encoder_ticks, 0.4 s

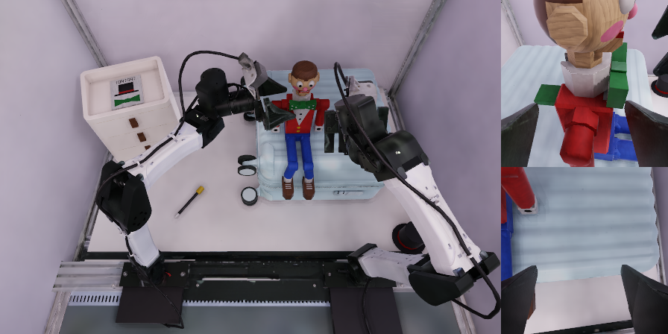R joints 30 67 89 -65 33 15, 263 -247 350, 81 -14 -56, -7 -99 15, 84. L joints -35 102 90 16 44 0, 363 -89 377, 20 -98 5, -98 -20 -5, 85. Camera -198 -24 971, 52 4 -85, 1 -100 -4
2394,2806,3061,1310,2418,2224,84,1654,3212,3067,2230,2545,2049,85

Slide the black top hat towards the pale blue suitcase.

2044,2757,2946,1245,2131,1941,85,1701,3146,2991,2180,2599,2054,85
